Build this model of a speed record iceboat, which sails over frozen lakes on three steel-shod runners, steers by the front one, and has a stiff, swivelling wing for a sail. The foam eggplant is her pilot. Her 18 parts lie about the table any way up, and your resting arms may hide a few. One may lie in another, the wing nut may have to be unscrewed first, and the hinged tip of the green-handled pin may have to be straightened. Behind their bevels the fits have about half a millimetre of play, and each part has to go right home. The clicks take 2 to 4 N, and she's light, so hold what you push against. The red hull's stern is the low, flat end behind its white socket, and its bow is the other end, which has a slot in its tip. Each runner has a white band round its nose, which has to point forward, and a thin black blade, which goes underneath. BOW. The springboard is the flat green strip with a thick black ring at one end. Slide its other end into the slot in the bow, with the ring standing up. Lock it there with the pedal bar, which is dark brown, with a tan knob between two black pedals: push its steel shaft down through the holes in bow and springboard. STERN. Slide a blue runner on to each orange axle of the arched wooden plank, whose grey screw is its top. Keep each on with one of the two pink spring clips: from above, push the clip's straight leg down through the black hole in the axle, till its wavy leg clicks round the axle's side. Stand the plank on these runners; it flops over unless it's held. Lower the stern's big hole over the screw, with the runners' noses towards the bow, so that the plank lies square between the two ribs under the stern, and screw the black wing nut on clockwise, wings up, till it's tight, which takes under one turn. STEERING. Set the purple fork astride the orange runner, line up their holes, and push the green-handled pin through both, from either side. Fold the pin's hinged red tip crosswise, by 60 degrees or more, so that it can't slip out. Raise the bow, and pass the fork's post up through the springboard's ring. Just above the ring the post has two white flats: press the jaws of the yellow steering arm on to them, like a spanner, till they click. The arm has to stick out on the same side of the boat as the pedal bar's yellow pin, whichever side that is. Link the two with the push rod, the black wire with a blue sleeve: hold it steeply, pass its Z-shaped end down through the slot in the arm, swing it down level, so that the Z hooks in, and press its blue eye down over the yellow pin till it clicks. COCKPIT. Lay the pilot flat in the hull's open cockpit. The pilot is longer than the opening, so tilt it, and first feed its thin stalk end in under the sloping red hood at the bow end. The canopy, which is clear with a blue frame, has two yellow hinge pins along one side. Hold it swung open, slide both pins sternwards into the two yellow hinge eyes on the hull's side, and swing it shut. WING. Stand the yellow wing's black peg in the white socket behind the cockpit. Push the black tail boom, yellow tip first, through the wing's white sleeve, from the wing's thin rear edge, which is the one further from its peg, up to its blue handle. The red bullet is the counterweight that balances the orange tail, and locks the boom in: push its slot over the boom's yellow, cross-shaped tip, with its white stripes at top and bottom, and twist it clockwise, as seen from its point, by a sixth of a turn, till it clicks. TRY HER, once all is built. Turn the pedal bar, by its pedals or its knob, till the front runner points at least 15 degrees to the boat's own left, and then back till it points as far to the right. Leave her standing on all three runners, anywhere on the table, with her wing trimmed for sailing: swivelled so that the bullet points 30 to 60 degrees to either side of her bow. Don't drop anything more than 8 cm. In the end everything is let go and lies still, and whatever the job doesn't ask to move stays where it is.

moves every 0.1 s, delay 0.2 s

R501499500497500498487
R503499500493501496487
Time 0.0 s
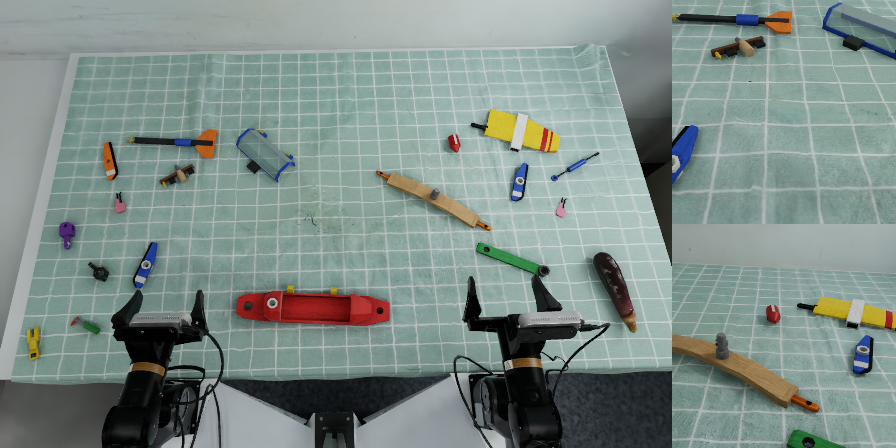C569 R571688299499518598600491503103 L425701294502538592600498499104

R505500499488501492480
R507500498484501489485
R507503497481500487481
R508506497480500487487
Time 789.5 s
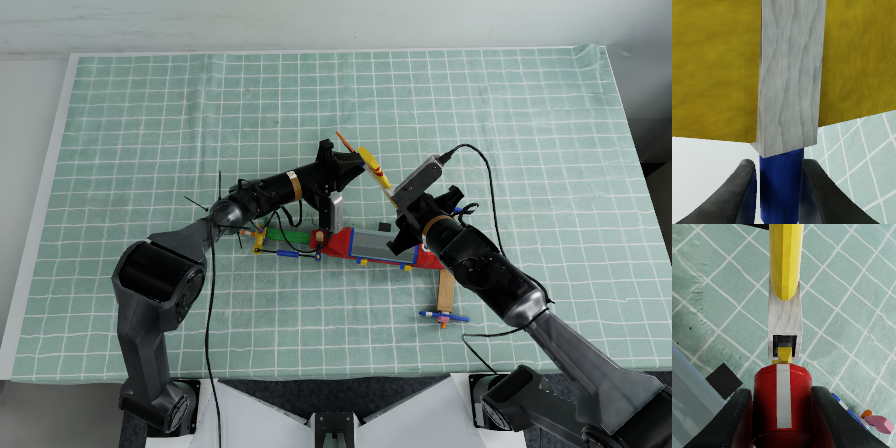C569 R530683328480576561574471561024 L513693357587522545498592460017

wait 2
R500500502
R498501504
R497502505
R497502506
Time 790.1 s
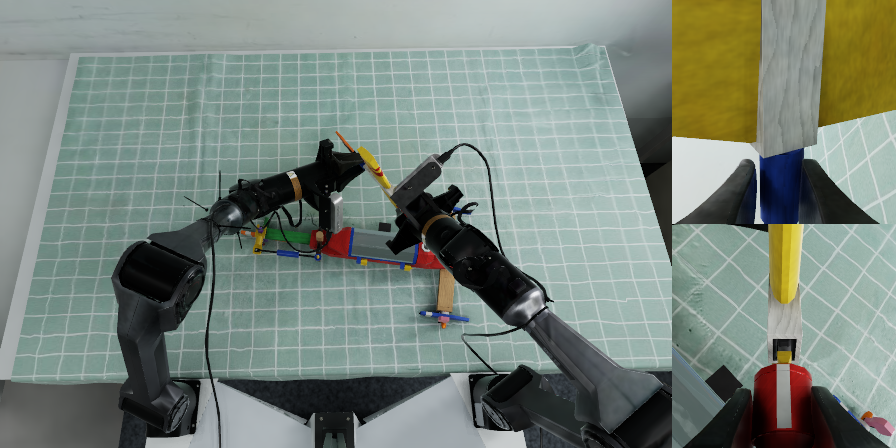C569 R530683329480576561574471561024 L513693357587522545498592460017

R498501504
R499501502
L502500499
L502500499
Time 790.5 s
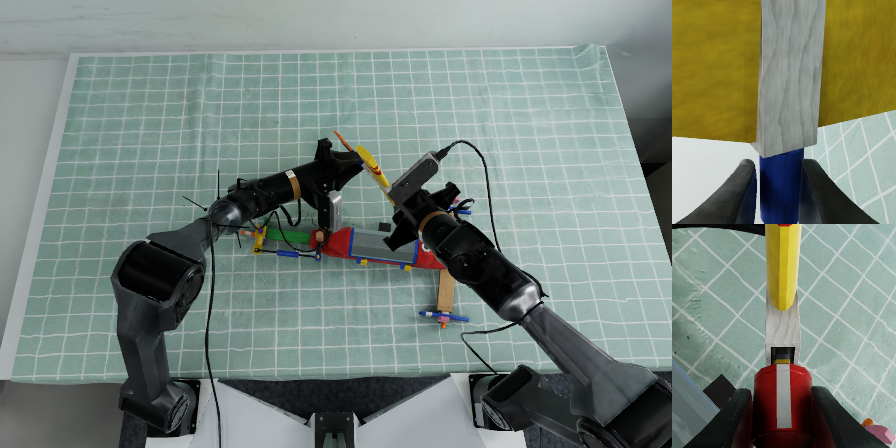C569 R529683331480576562574470560024 L512693358586522546498592460017

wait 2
R499501502
R498502504
R497502505
R497502505
R497501504
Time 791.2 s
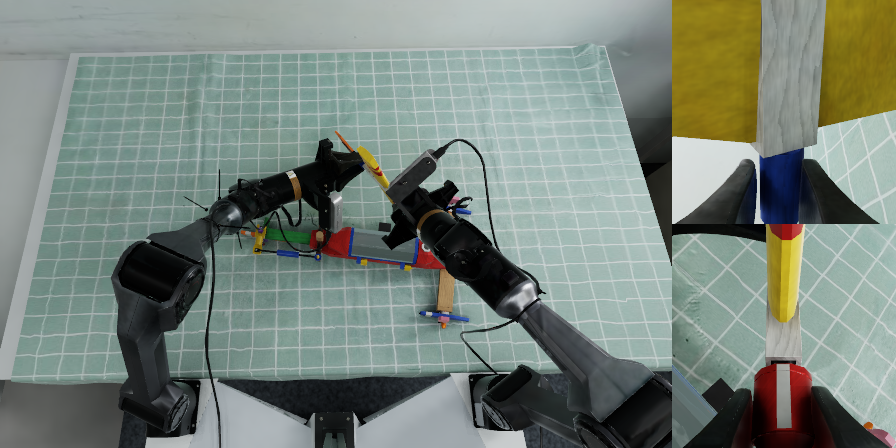C569 R528683332480576562574470561024 L513693358586522545498591460017

R499500502
hold
hold
hold
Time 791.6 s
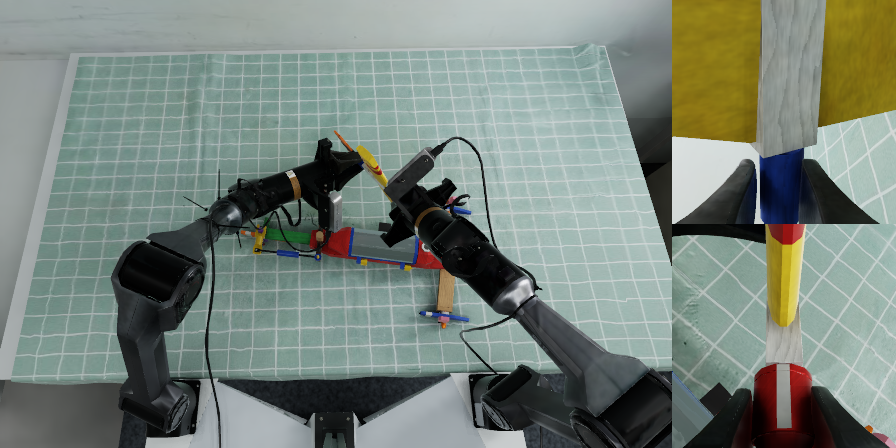C569 R528684332480576562574470561024 L512693358586522546498591459017

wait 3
R499500501497502506504
R499500501494504511500
R499500500490506515500
R499500500489507517500 L501499498
R499501499488507518500 L501499498
R500501499487507519500 L502499498
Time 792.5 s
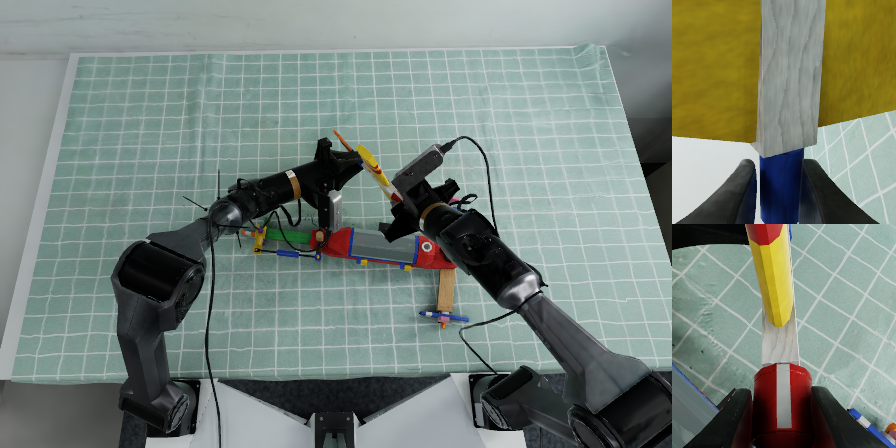C569 R528684333474578557580484558024 L512693358586522546498591459017

R499501498487507519500 L502500498
R499501498487507519500 L502500498
R499501498487507519500 L502499498
R499501498487507519500 L501500498
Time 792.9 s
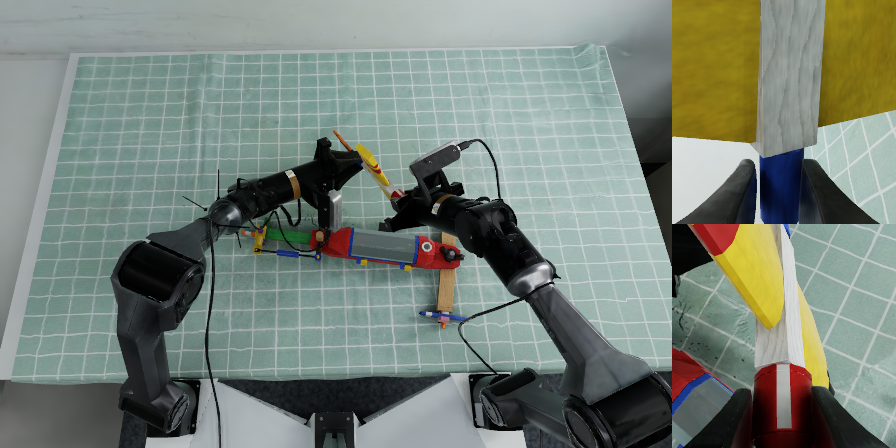C569 R528683333461578549586512549024 L512693358586522546498591459017

R499501498488507520500 L501500499
R499501498488507520500
R498501498488506520500
R498501498488507520500
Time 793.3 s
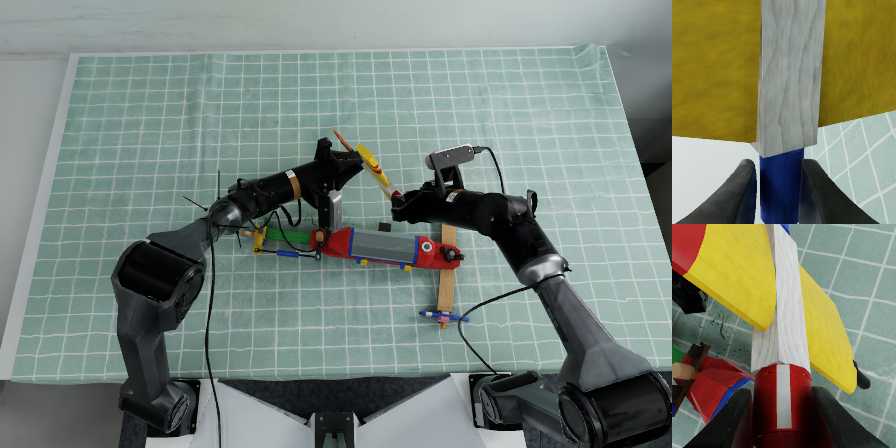C569 R527683333449575542585537538024 L512693358586522546498591459017

R498501498488507520500
R498501498488507520500
R498501498489506519500
R498501498489506518500
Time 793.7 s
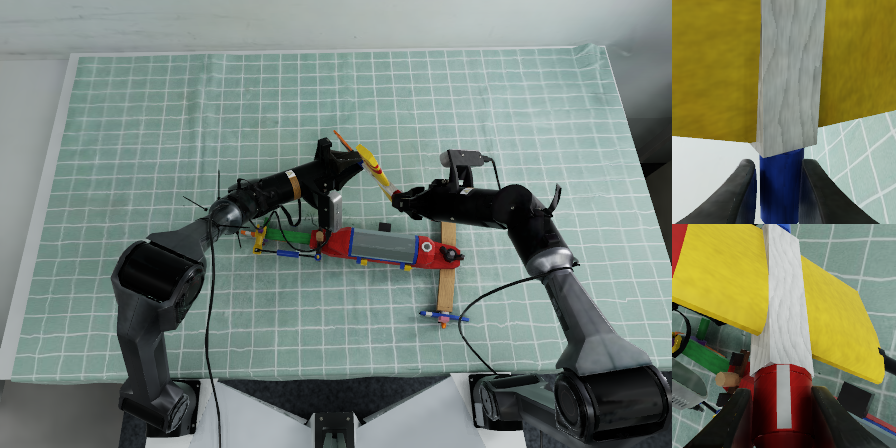C569 R527683332437568537577559524024 L512693358586522546498591459017

R498500498493504512500
R498500498496502507500
R497499498497502505500
R497500498497502505500
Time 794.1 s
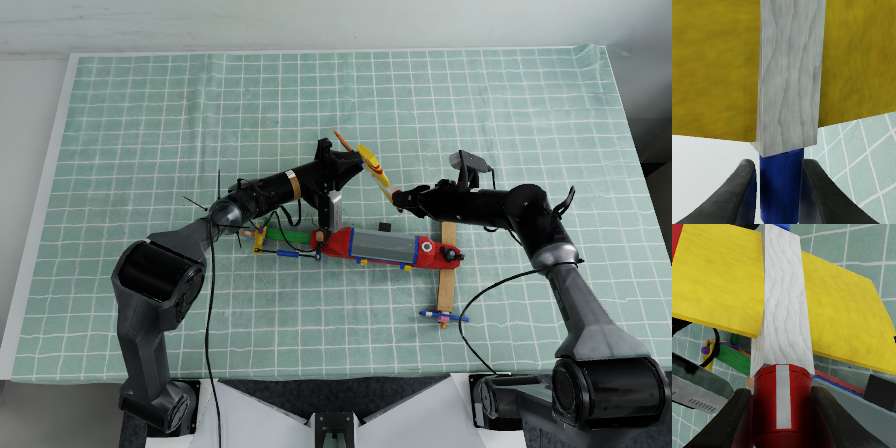C569 R528683333431563536571569517024 L512693358586522546498591459017

R497500498497501504500
R497499498497501504500
R497499498497501504500
R497499498498501503500
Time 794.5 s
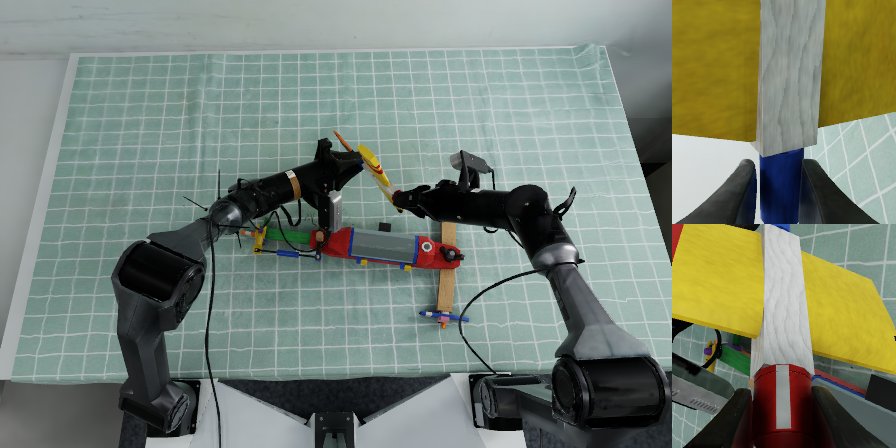C569 R528683333430562536570569516024 L512693358586522546498591459017

R497499498498501502500
R498499499
R498499499
R498499499
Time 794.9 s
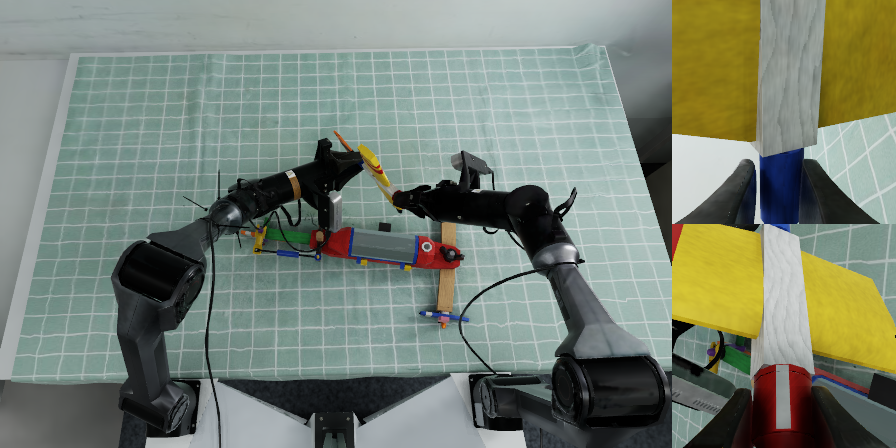C569 R528683333430561536569571515024 L512693358586523546498591459017

R498499499
hold
hold
hold
hold
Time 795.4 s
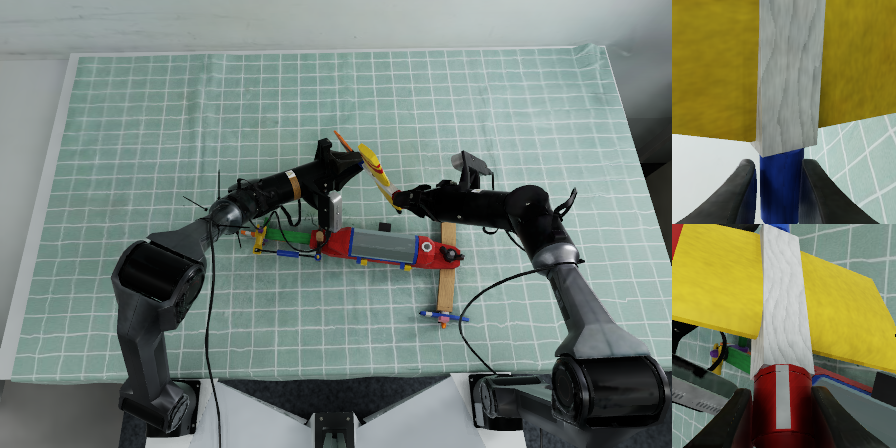C569 R528683333429561536569571513024 L512693358586523546498591459017

R500500500500499500517
R500500500500499500517
R500501500502498498509 L498501502
R501501499504496497500 L491505510499496502490
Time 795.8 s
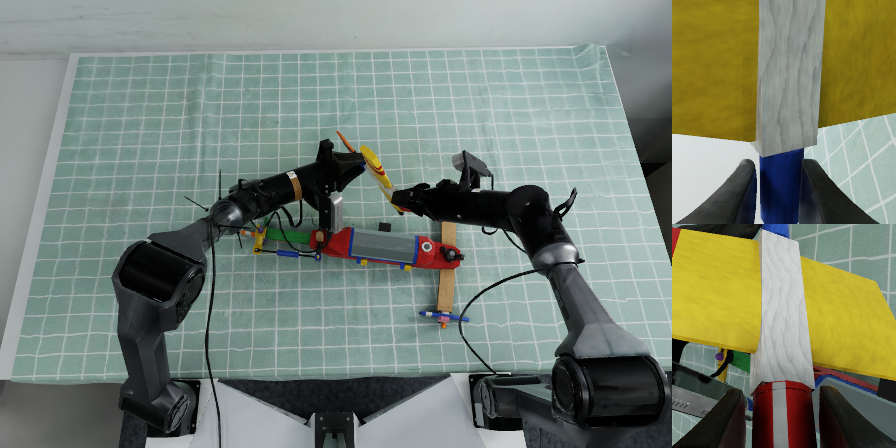C569 R527683333429560536567574509035 L514692356588520543498592461017

R502501499504497497500 L490506511499495502490
R501501499503497497500 L491505510499495502490
R501501499502498498500 L493504507499496502490
L496502504
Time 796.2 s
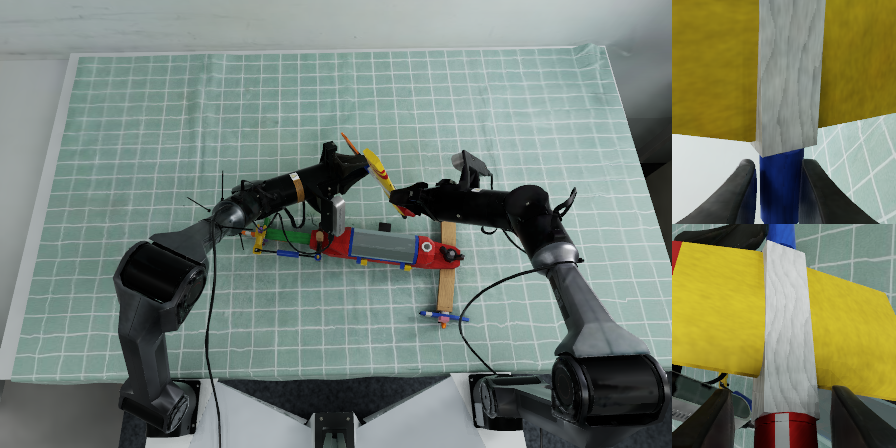C569 R527683333429560536567573511040 L514692356588521543497592461017

L498501502
hold
hold
hold
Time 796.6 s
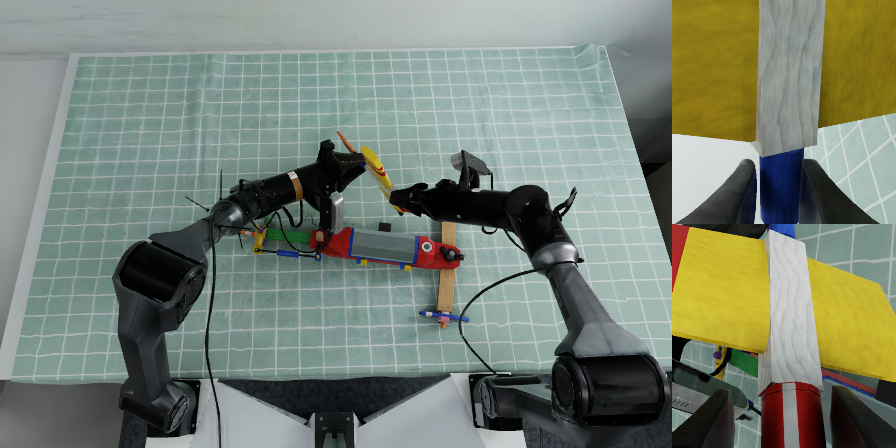C569 R527683333429561536568572513040 L513693357586522545497592460017

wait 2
R504496498 L496498499502501503490
R508493496 L492497500504501507490
R515487492 L488487495508502512490
R519481488 L486478489512504516490
R515483489498501501509 L489471481513505515490
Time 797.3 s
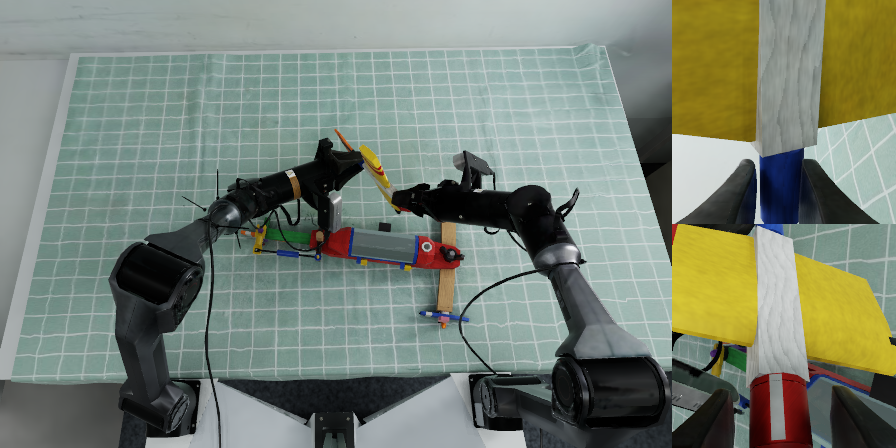C569 R529683332429561536569571513040 L512692357586524546494593463017

R510486491498502501509 L492469476513505512490
R506490493497502501500 L495472475511504510490
R505489490494505502513 L497474473510504508490
R504488485491508503513 L500475469510505507490
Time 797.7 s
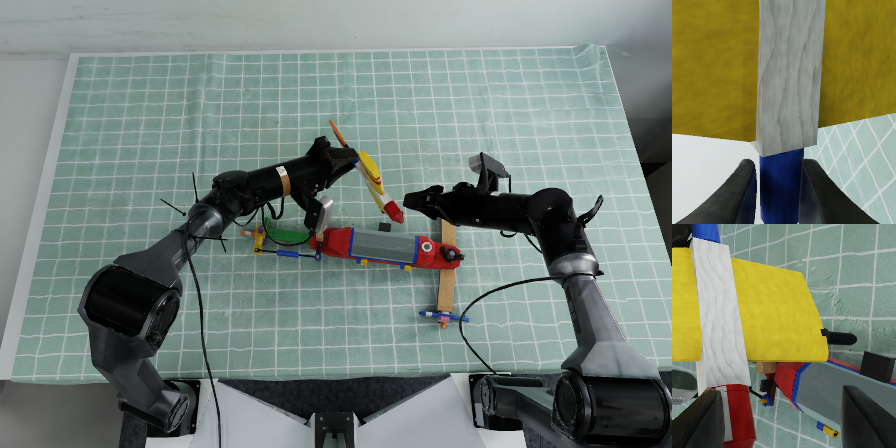C569 R534679329430562536569572511048 L507679351584529546478596480017

R504486482489510503506 L502475466510506506490
R503490487492507502500 L502484476506504505490
R501493486491507502514 L502487474506505504490
R499494484489508503514 L502487470506505504490
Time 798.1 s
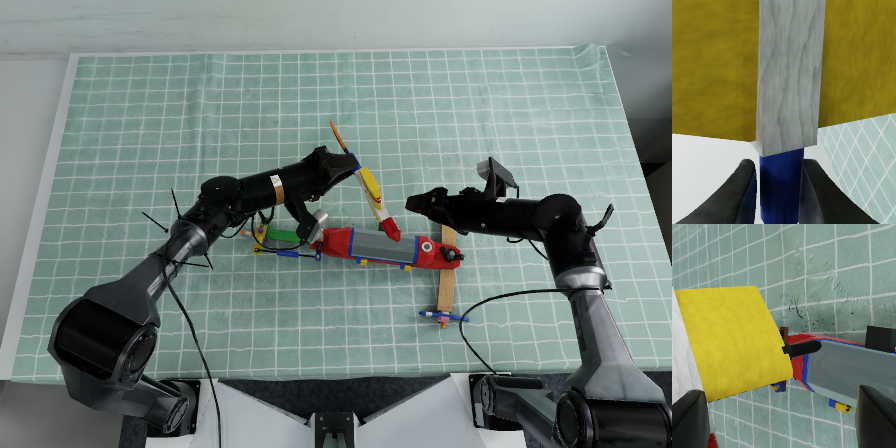C569 R535675324432564536568573499061 L508668342585528544472596493017

R498494481487509504506 L502484464508506504490
R497496485490506503500 L502489474506504503490
R496498484490506503513 L502493472506505503490
R494499482488507503513 L502495467506506503490
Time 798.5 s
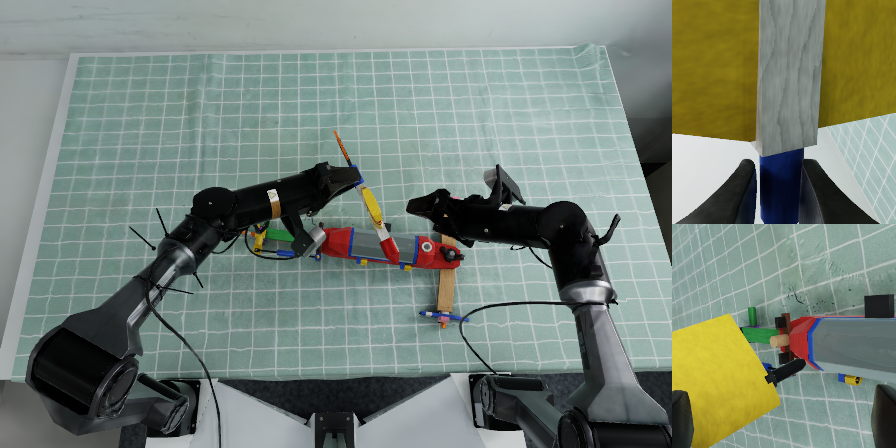C569 R535673320433566535566574485075 L508662332587527541470595502017

R493499479486509503506 L502495460508508504490
R495500484489506502500 L502496471506506503490
R495502484489507502500 L503502470505507503490
R494503482488508502500 L504507465505509502490
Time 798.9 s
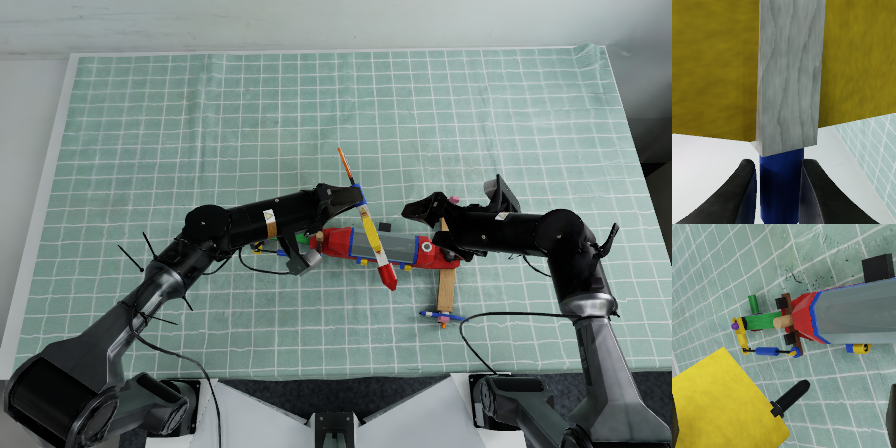C569 R533673316435568533562573472087 L509659321589526537468594511017

R493502480486509503500 L505510457505511502490
R492503479486510503500 L506516456504512502490
R492504479485510503500 L506521459502511501490
R492504478485511503500 L506525462501511501490
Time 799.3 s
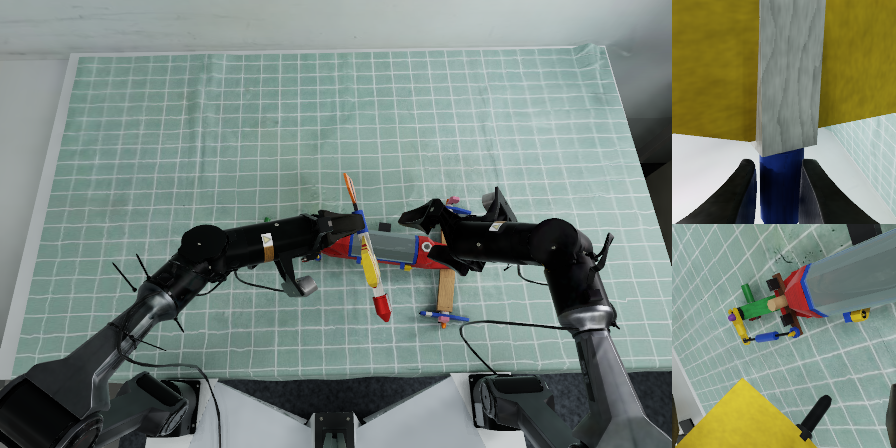C569 R532673311436571531559570460087 L509661311592526530468593518017

R492505476483513503500 L506528468500510501490
R491506473481515503500 L506528472499509501490
R490508472480516504500 L504519482499506501490
R490509473480517504500 L503511491499503501490
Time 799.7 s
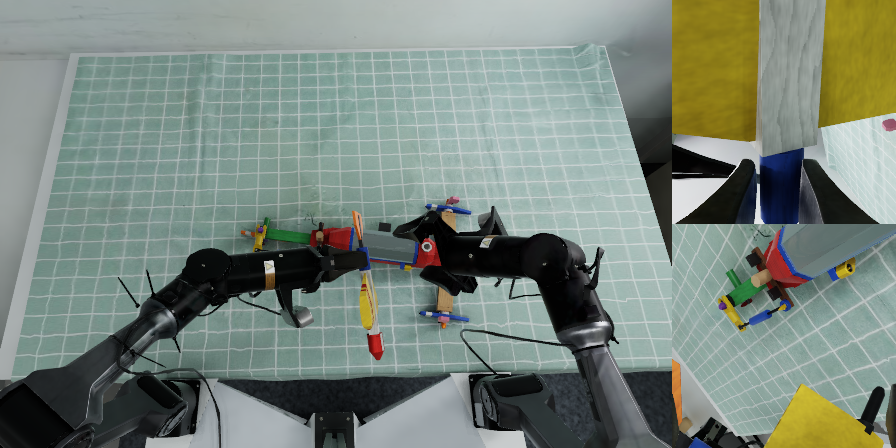C569 R528674303438574526550563440087 L511669298594527519469592523017

R491509474481518503500 L503507497
R492509476481519503500 L503506498
R492510478482520503500 L502507498
R492511480483519503500 L502507498
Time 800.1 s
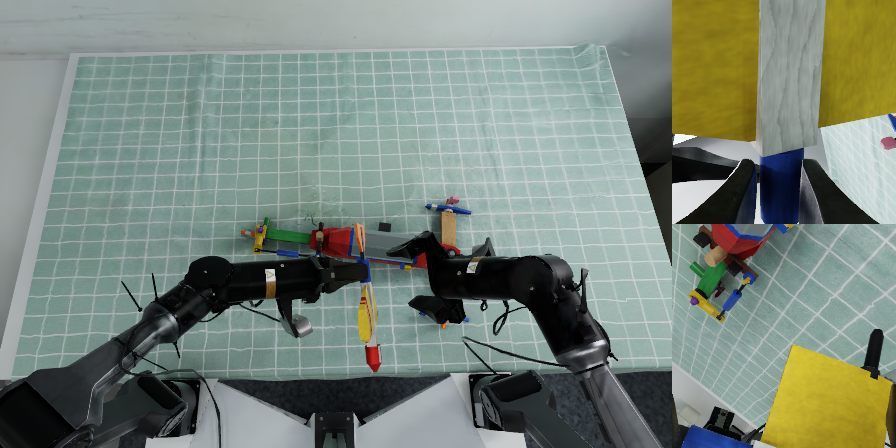C569 R525677294440577520538550422087 L511671296595527517470592523017

R495508487488514502500 L502506499
R496508491491512502500 L501504500
R495509493492511502500 L501502500
R495509494493511501500
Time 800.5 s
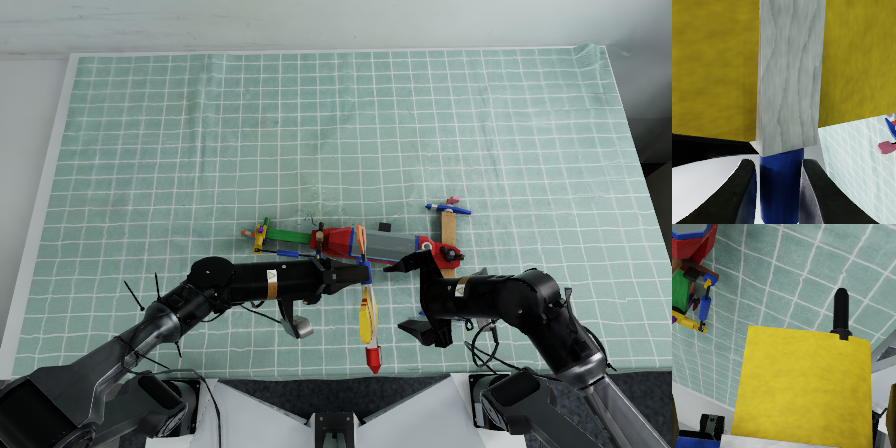C569 R523680288442579517522536409087 L512672296595528516469592523017

R496508495494510501500
R496507498496507501500
R496508500498505501500
R495508501499503501500
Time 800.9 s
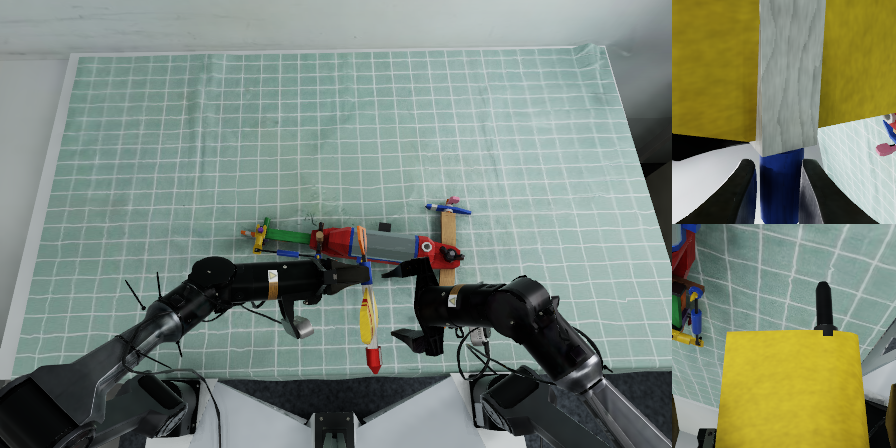C569 R521683285443580517513529405087 L512672296595528516469592523017

R495508502499503501500
R497506502
R498504502
R499504501
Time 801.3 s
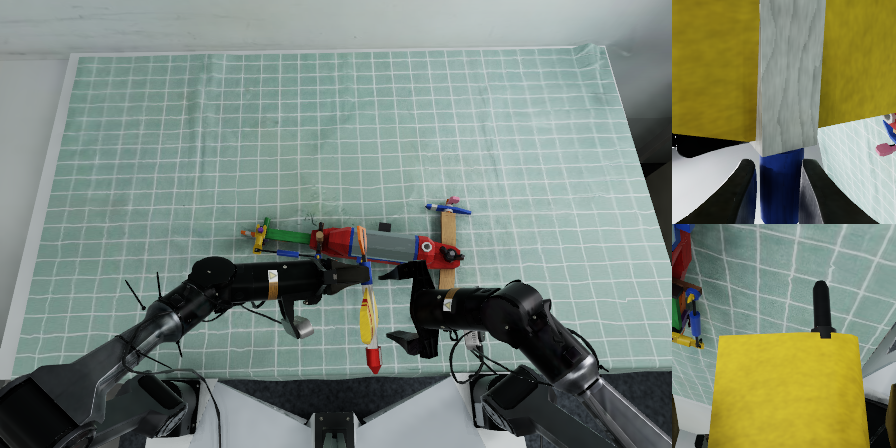C569 R520684285442579518512530405087 L512672296595528516469592523017

R499503501
R500503501
R500503501
R500502501
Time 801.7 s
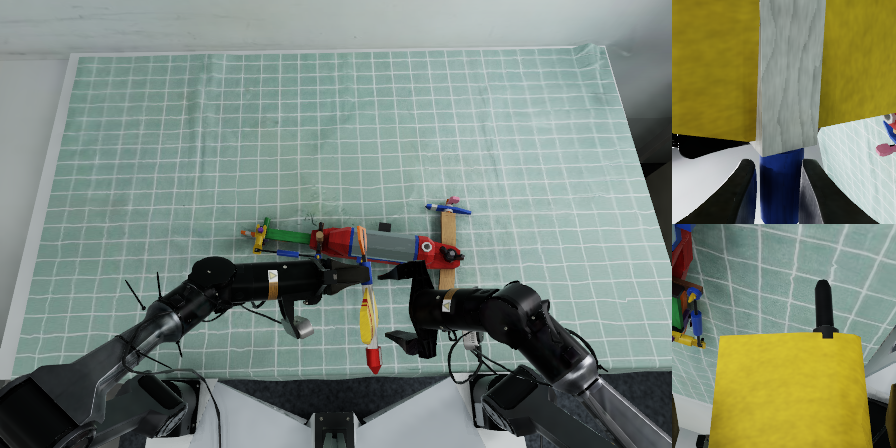C569 R520684285442579519511530405087 L512672296595528516469592523017

hold
hold
hold
R497504500
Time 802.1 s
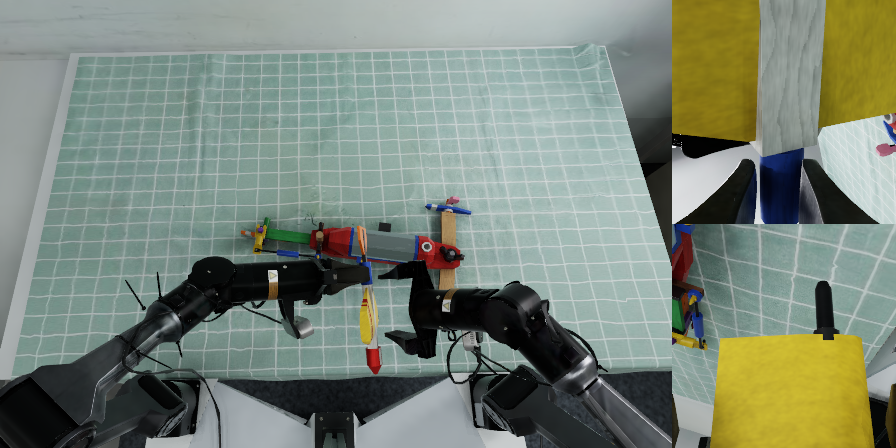C569 R520684285442579519510530405087 L512672296595528516469592523017

R494507500499500500500
R491512500
R491514500498500500500
R491513500
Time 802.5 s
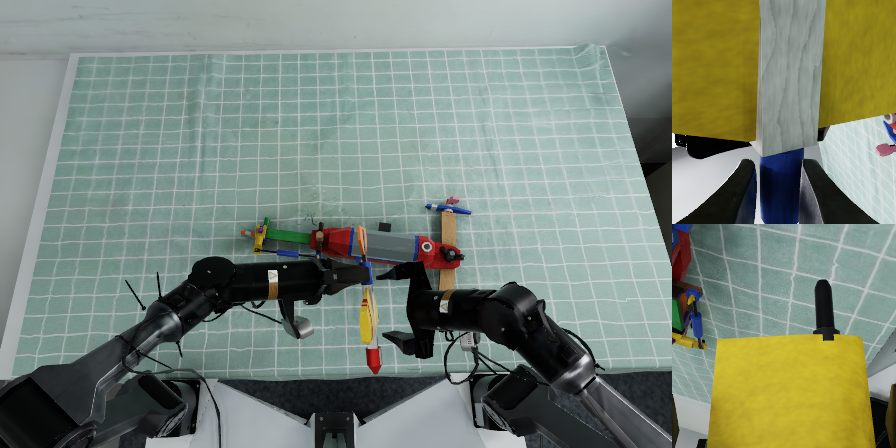C569 R519686285442579519510530405087 L512672296595528516469592523017

R494508500
R494506501
R494506501
R493507501
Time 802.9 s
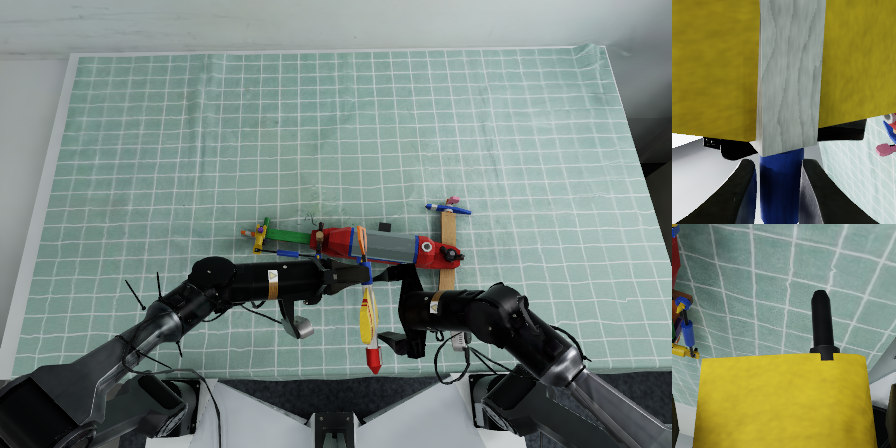C569 R516689286442580518510529405087 L512672296595528516469592523017

R493506500
R494506500
R494506500
R496504500
